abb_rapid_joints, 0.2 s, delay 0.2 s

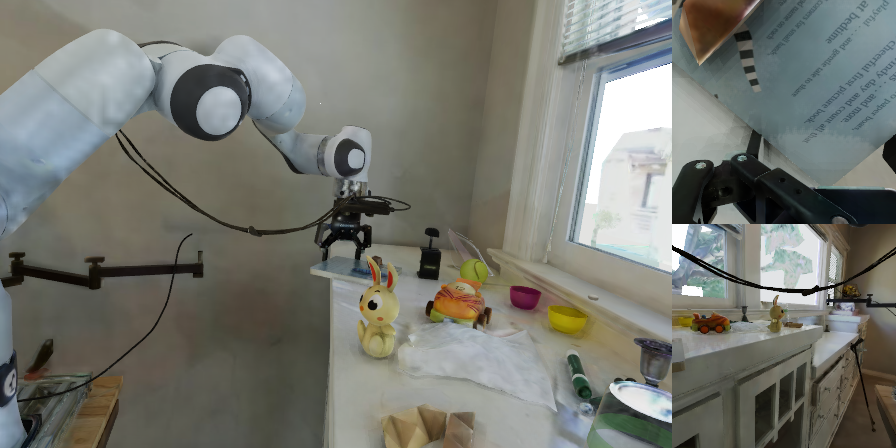R joints 7 41 33 -77 -21 111 -51, 626 366 4, -3 1 -100, -100 -6 3, 88. Camera 308 -579 248, 30 94 -14, 95 -29 8
MoveAbsJ [6.8,40.8,32.6,-77.0,-21.1,111.1,-51.4], vmax, fine, tool0;
g_MoveTo 87.6;

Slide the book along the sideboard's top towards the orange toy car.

MoveAbsJ [-0.8,33.9,32.9,-88.1,-19.5,115.8,-55.8], vmax, fine, tool0;
